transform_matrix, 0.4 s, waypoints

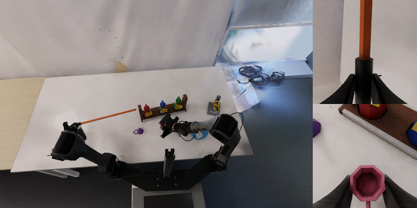R 237 -12 52, 43 48 -77, 75 -67 0, 36. L 249 532 120, 90 5 -44, -43 -10 -90, 20. Camera -183 39 1031, 52 -1 -86, -6 -100 -3
right matrix: 0.510 0.746 0.428 0.237 0.573 -0.666 0.478 -0.012 0.642 0.002 -0.767 0.052; gripper: 0.036
left matrix: 0.087 -0.433 0.897 0.249 -0.993 -0.105 0.046 0.532 0.074 -0.895 -0.439 0.120; gripper: 0.020

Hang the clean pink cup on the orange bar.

right gripper: 0.030
left matrix: 0.090 -0.430 0.898 0.251 -0.994 -0.101 0.051 0.518 0.069 -0.897 -0.437 0.122; gripper: 0.000
